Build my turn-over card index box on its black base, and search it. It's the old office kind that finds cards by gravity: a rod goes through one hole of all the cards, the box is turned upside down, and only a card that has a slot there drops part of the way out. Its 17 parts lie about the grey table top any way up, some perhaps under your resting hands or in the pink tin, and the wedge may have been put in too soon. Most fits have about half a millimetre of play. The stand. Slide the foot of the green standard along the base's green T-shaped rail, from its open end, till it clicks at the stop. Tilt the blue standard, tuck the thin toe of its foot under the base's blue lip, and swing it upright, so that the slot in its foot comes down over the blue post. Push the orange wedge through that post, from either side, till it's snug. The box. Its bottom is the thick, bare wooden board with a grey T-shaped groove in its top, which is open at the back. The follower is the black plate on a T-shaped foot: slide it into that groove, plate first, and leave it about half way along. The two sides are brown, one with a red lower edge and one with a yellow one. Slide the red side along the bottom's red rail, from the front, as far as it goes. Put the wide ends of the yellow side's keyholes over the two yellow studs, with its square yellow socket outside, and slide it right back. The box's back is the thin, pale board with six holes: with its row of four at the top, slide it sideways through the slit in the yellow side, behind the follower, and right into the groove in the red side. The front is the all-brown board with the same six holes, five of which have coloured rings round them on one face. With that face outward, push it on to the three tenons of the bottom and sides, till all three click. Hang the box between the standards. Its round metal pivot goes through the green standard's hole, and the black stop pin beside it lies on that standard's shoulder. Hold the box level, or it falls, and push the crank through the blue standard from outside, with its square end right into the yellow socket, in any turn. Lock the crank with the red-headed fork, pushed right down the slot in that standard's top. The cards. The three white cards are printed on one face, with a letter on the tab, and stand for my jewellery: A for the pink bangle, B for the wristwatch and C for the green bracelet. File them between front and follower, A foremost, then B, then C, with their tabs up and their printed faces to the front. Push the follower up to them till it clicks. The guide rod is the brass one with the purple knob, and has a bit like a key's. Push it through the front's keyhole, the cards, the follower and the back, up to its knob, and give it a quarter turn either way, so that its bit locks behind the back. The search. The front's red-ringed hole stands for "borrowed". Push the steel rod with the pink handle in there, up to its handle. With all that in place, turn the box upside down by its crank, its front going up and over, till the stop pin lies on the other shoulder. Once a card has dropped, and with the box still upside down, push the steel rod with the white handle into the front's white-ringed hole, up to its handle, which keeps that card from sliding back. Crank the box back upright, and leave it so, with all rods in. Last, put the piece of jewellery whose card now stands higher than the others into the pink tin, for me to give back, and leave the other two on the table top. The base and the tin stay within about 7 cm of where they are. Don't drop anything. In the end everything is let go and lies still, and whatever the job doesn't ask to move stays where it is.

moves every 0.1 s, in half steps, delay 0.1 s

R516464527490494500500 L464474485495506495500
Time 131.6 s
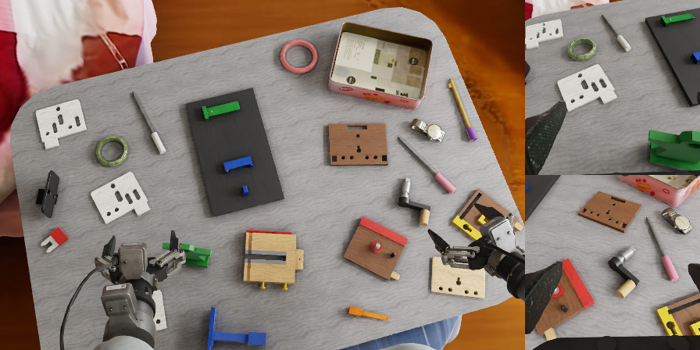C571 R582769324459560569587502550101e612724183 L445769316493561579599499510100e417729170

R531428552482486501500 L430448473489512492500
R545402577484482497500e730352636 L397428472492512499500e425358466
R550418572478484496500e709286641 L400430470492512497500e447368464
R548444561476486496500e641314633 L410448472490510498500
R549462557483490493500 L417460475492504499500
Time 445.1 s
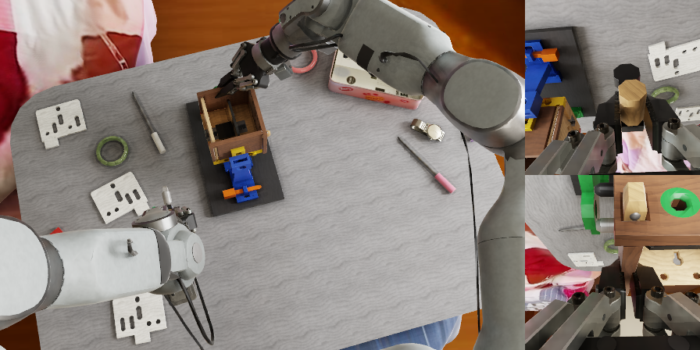C571 R474768382431570480527499404009e573674330 L455766325486587548404500473016e435617268

R500512500500500498493
R500514500501500496493
R500514500
R502516500501502496493
R502512500
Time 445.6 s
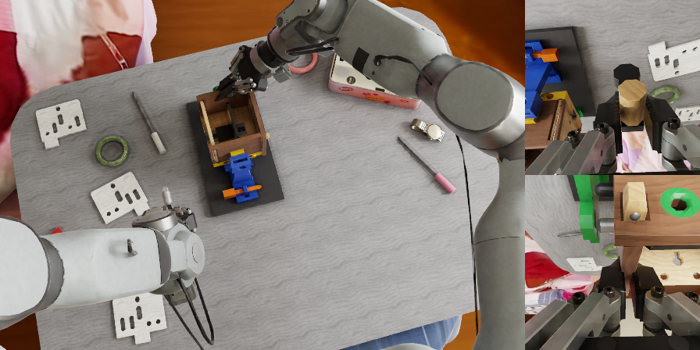C571 R474771382433571481527499404009e572675330 L455766325486587548404500473016e435617268

R500504498
hold
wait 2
R500502502 L530502505
R499502506 L559504512
R499502506 L564506515e493534529
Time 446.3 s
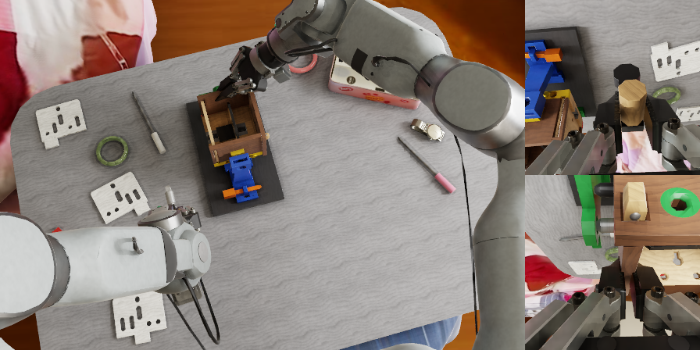C571 R474772382433572481526499404009e571676330 L457766325485587548404499472016e436617268

R499500508 L564508515e482544531
R496500509 L571514515
R496500511 L567512514
R496500511497500504493 L563514513e502546537
R498500512497500506493 L562514515e493556537
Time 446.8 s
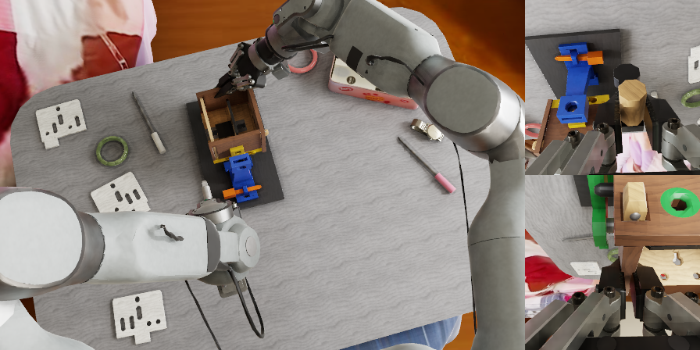C571 R474772384434572481527499404009e569677330 L473768328486587548404500473016e438625277

R498500512 L563516511
R499502508 L535508508
R500502502 L523508508e483538515
L523510510e476548518
L531512508
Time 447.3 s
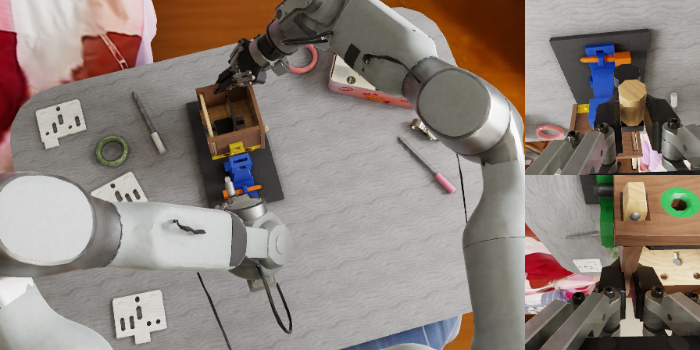C571 R473772386432570480527499404009e567680330 L484770331485586548404499473016e438635284

L525508508
L513504506e482534509
L507504505e470542507
L509508506
L511506508
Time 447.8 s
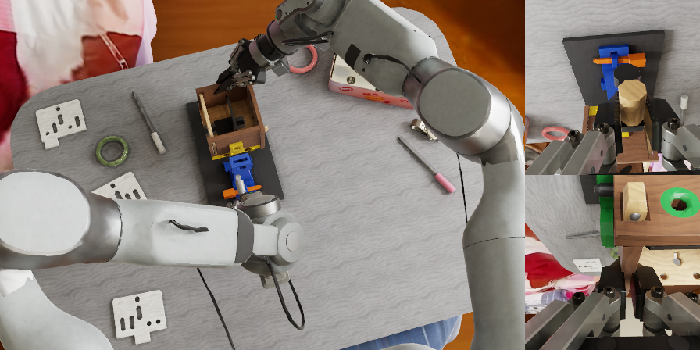C571 R473772386432570480527499404009e567680330 L489772333486586548404499473016e434644287

L508506510e485532505
L508506510e481540507
L509508506
L505504505
Le494512501
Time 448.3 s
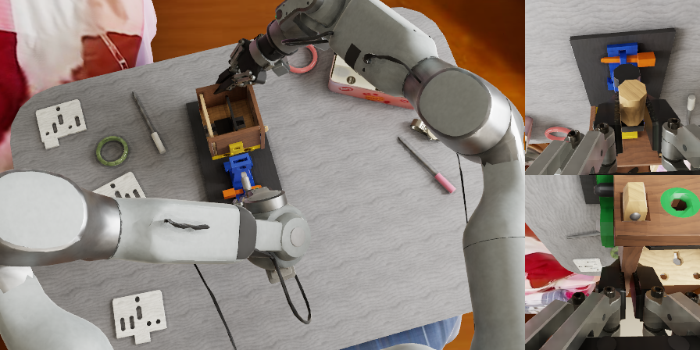C571 R473772386432570480527499404009e567680330 L491773335486587548404500473016e433649288

Le494510501
hold
hold
hold
R500500500 L497502504
R500500502500500502493 L495500507
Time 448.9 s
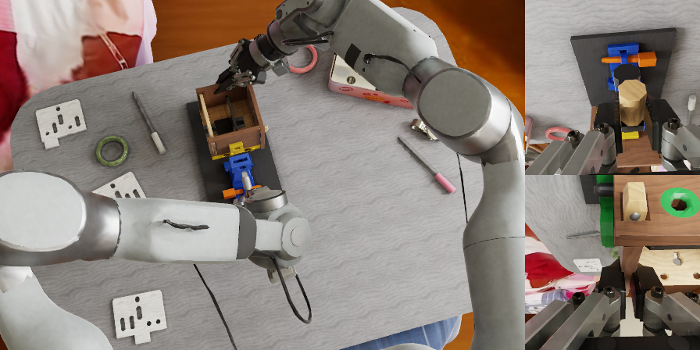C571 R473772386432570480527499404009e567680330 L492773335486587548404500473016e432651288

L494500511
L493500515e478526496
L495500517e474530495
L498504512
L498500514
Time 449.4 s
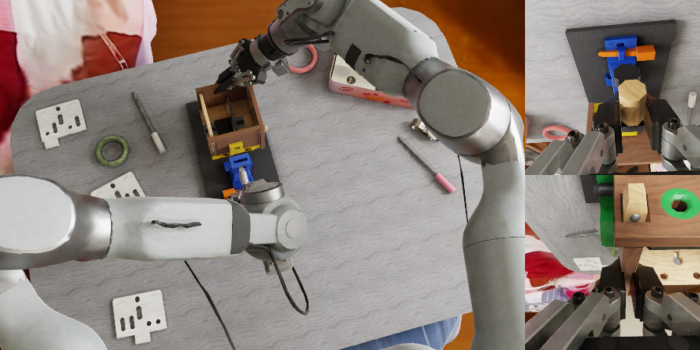C571 R473772386431570480527499404009e567681330 L490773337486587548404499473016e429654288

L496500513
L496500513e486518498
L498500514e484522497
L499502508
L499500504
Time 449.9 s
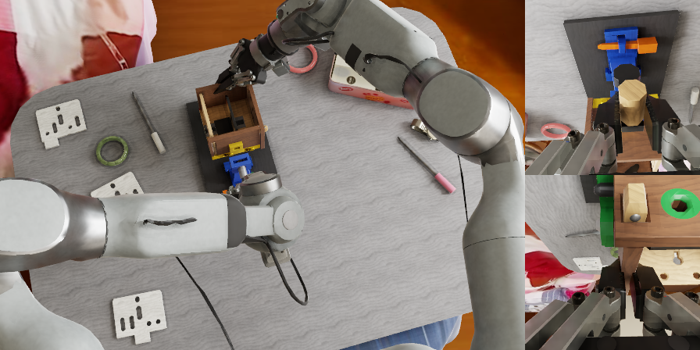C571 R473772386431570480527499404009e567681330 L489773341486587548404500473016e427657287

hold
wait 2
L496502509500500500504
L493502519
L492500525
L494500523
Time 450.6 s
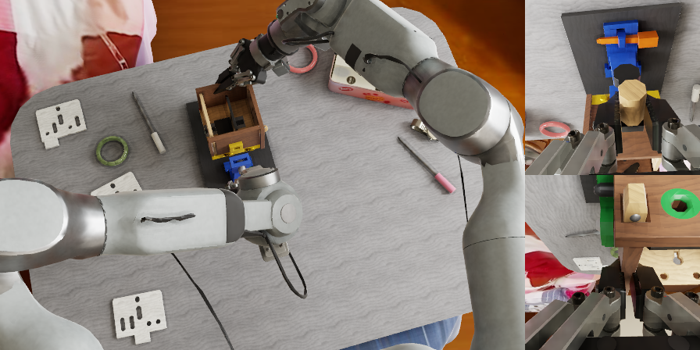C571 R473772386431570480527499404009e567681330 L489773343486587548404500473016e426657287

L496502513e490518498
L496502509e488520498
L498502510
L496502513
L496502511
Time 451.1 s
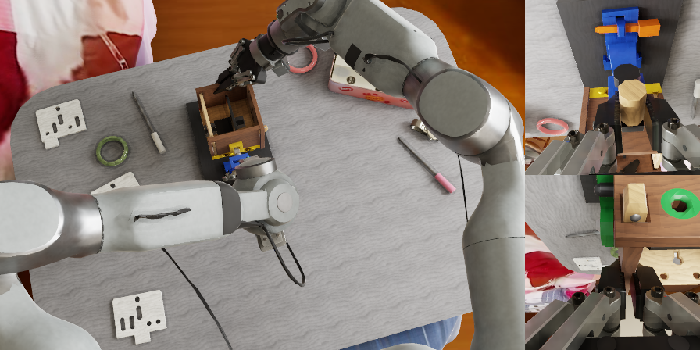C571 R473772386431570480527499404009e567681330 L488773347486587548404500473016e425660287

L496502511
L496502513e492516499
L496502509e492514499
L499500504
L499500504
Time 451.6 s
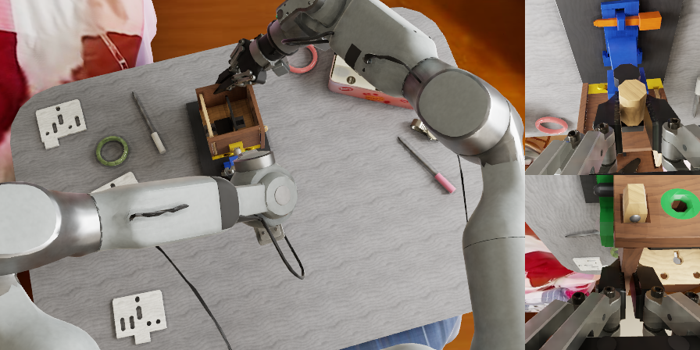C571 R473772386431570480527499404009e567681330 L487773349486587548404500473016e424662287

L497502504
L497502504
L499500504
L499500504
L497502504
L497502504
L499500504
L499500504
L497502504
L497502504
R500500500500500500514 L500502502500500500514
R500500500500500500512 L500502500500500500512
R500500500500500500510 L500502500500500500509
R499500494
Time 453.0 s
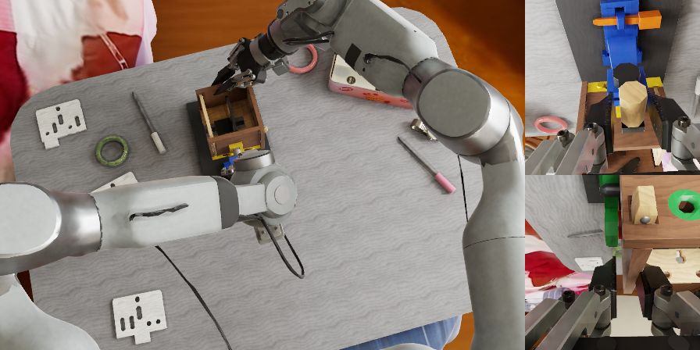C571 R473772387431570480526499404018e567681330 L487773349486587548404500473026e424662287

R518480499 L505474485
R537462507 L508448469
R548450517 L514430466
R545452512 L514428466
R524474502 L510456479
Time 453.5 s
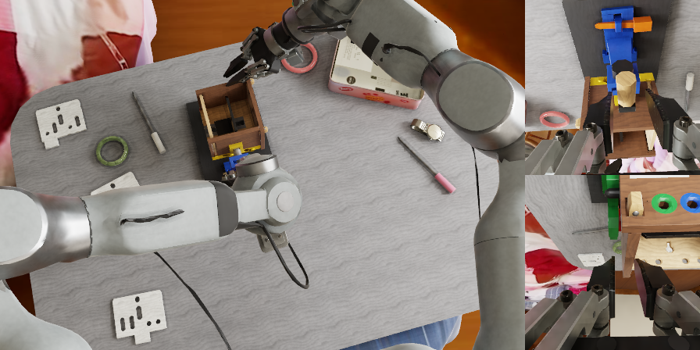C571 R480765389431570480526499404020e572676330 L488764343486587547404499473027e423657285

R507492497 L505484495
R498502489
R499502494
hold
hold
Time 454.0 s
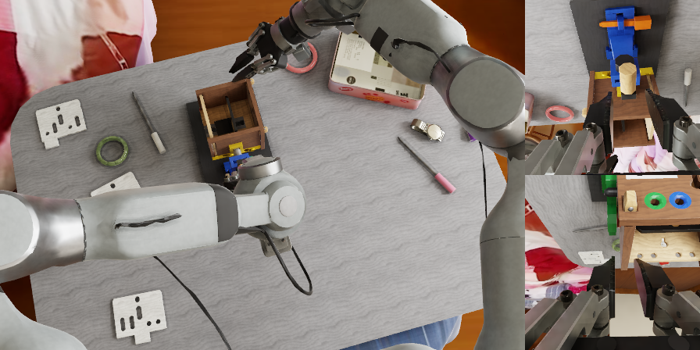C571 R482763389431569480526499404020e575674330 L489760342486587548404500473027e422654283

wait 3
L470502495491510503519
L441504490483518505519
L438500495485514503513
L440502495485514503500
L434506492483518505500e472478465
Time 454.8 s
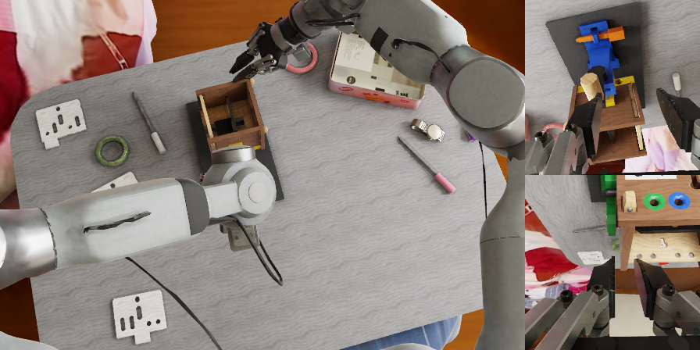C571 R482763389431570480527499404020e575674330 L479761339489591540401494485046e415652277

L440506495487514504500e479478470
L438508497487516506500
L432514492482520507500
L440510497485514503500
L441512498485514503500
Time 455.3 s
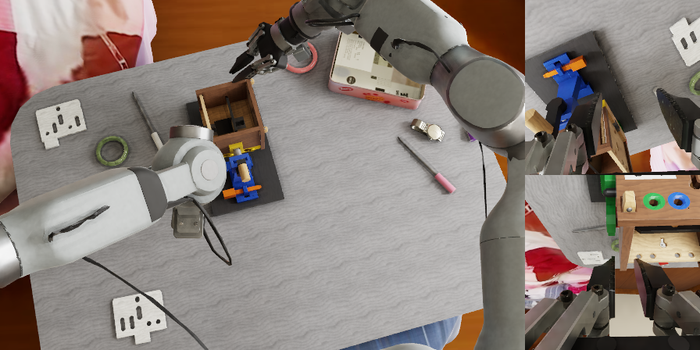C571 R482763389431570480527499404020e575674330 L464764336490596527401489504046e409648269

L434516494483518505500
L440516495485514505500e503478492
L442518494485514503500e512472500
L432518494482520507500
L436518495487514506500
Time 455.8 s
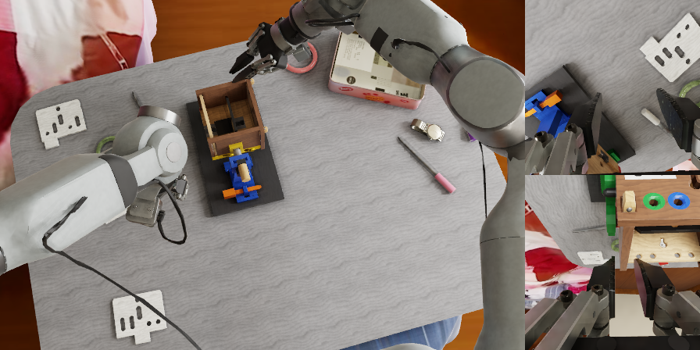C571 R482763389431570480527499404020e575674330 L450768334491599514403488522046e409644268

L430516496486514510500
L427522489482518509500e602432542
L428516495486516510500
L426518495484514509500
L433526490481518507500e552502538
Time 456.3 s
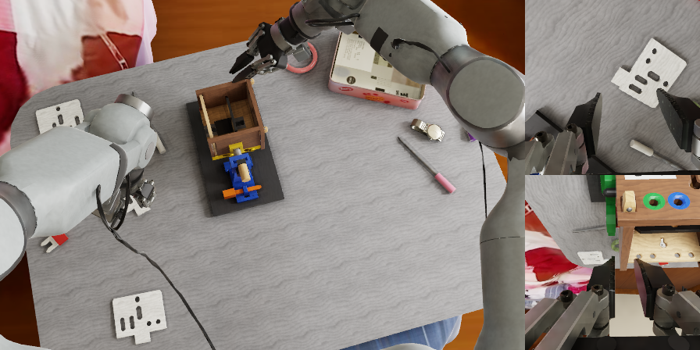C571 R482763389431570480527499404020e575674330 L435773332487599502409487539046e426632275

L437524491484516507500
L437526491484516507500
L437530489481518505500e534526537
L447528491483514505500e542522536
L436524493484516507500
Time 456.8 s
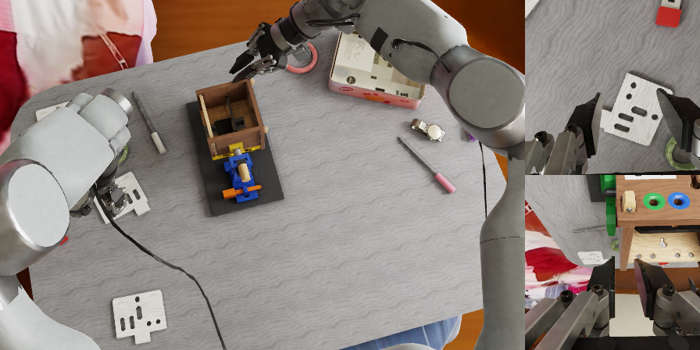C571 R482763389431570480527499404020e575674330 L421780329482598489417491555046e434635282

L437530491483520505500
L443528490485516505500e519538528
L451526491485514505500e522538526
L451524491487514506500
L457524492489512504500
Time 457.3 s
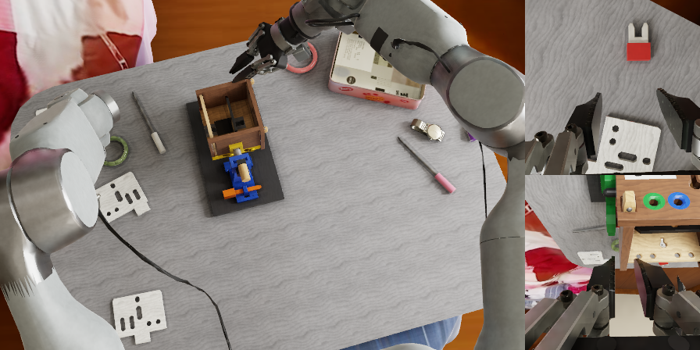C571 R482763389431570480527499404020e575674330 L407786327475594479427496569046e439643289

L468518494489510504500
L478518496493506503500
L485520495
L487518494498502502500
L489514496
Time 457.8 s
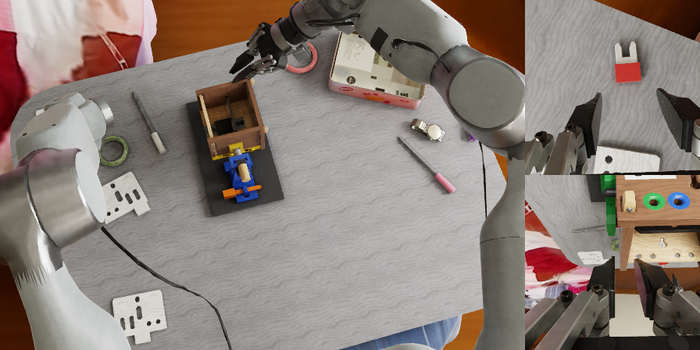C571 R482763389431570480527499404020e575674330 L400790325471592475432499573046e439650291

L492514497498502500500e482516497
L491514496496504499500e480516497
L495516495
L498512498
L500506498
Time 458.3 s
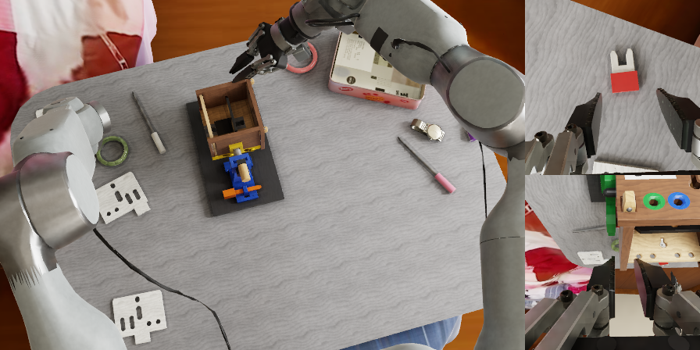C571 R482763389431570480527499404020e575674330 L398793324471592474433500575046e437653291

hold
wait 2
L497520495495496505500
L493532493492494509500
L497532491493496505500
L493524493
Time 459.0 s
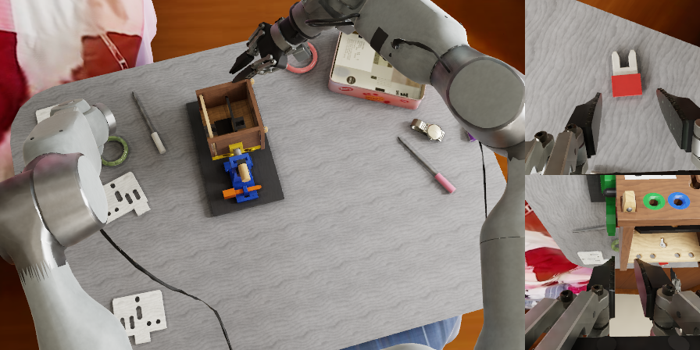C571 R482763389431570480527499404020e575674330 L397797323468590470432500573046e438658293

L491520494
L493518493500498502500
L495516495
L495514495
L493514495
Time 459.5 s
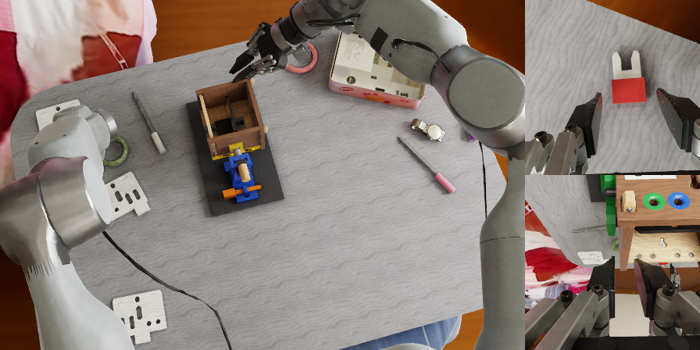C571 R482763389431570480527499404020e575674330 L396802322468589469431500572046e438663294

L495514495
L497510495
L498506498
hold
hold
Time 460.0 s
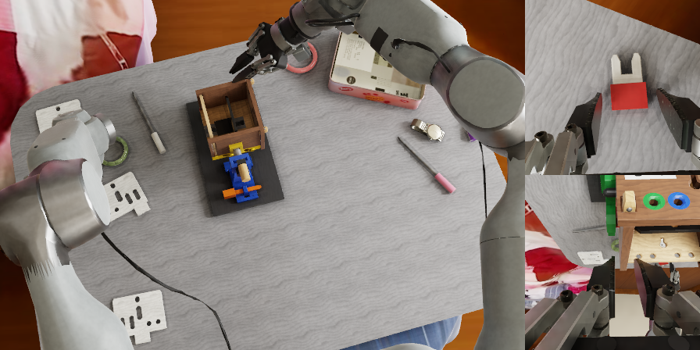C571 R482763389431570480527499404020e575674330 L395804321468589469431500572046e437664294

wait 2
L500500498498500500460
L500500498498500500460
L500500500500500500466
L500500500500500500472
L500500500500500500472
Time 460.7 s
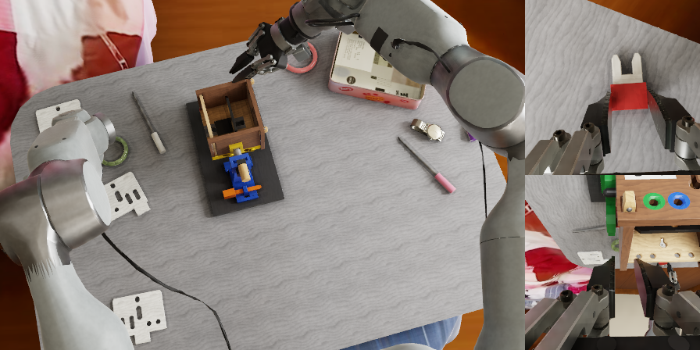C571 R482763389431570480527499404020e575674330 L395804321468589468430501572029e437664294

L500500500500500500472
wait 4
L500478500
L500458500
L498422502
L498402502
L497386504
L500384502
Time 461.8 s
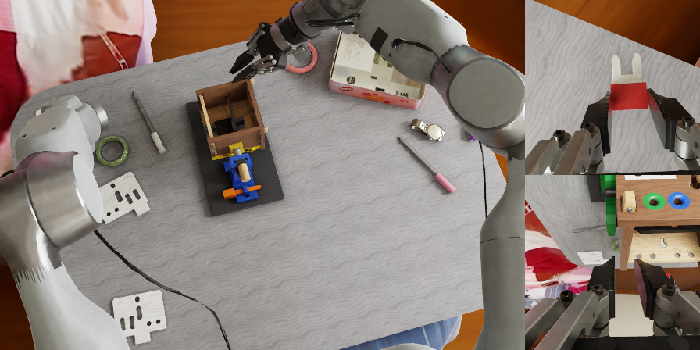C571 R482763389431570480527499404020e575674330 L395788321468589468430501572029e438652291

L500382502
L498382502
L498394502
L498408502
L500448500
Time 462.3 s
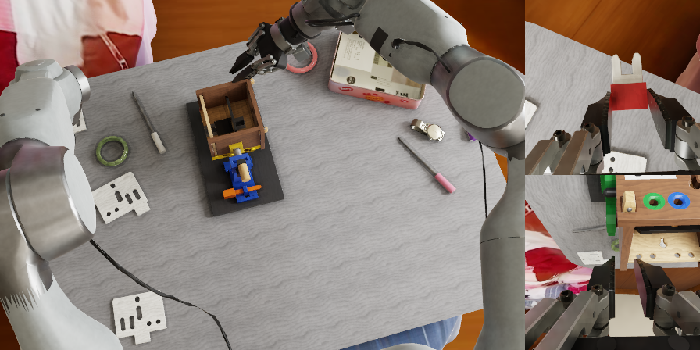C571 R482763389431570480527499404020e575674330 L395761321468589468430501572029e442633285

L498480502
hold
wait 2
R528500489
R555500475
R572502472
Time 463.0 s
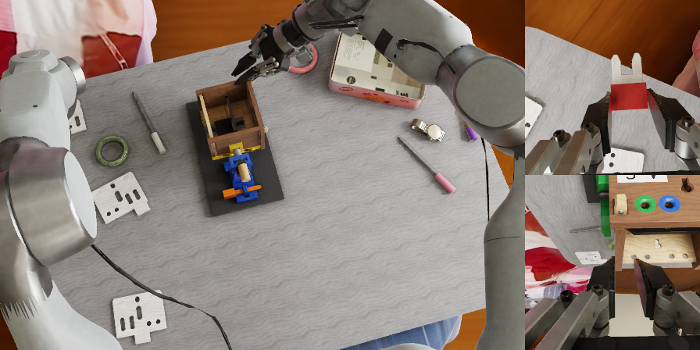C571 R486763387431570480527499404020e578673329 L395757321468589468430501572029e444629283

R540500479
R537500476
R554500473
R572502472
R542502479
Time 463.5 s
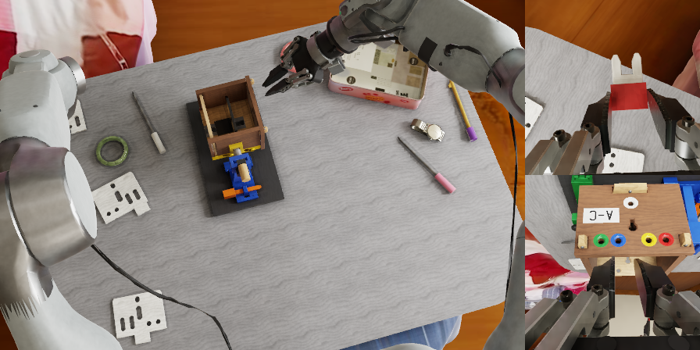C571 R498763382431570480527499404020e591668327 L395756321468589468430501572029e444629283

R538500478
R553500475
R572502474
R540502481
R538500478
